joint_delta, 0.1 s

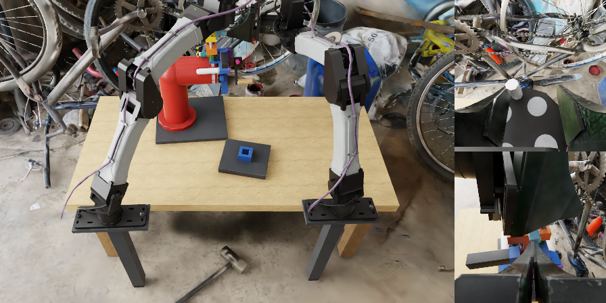R joints 17 115 97 18 -64 0, 464 -29 770, 16 99 1, 99 -16 0, 0. L joints -43 128 142 -32 -46 -8, 508 22 815, 97 7 -21, 6 -99 -9, 59. Camera -578 26 1402, 66 -3 -75, -4 -100 0

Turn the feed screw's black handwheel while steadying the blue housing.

R487497494501508503500 L507482497599447632501
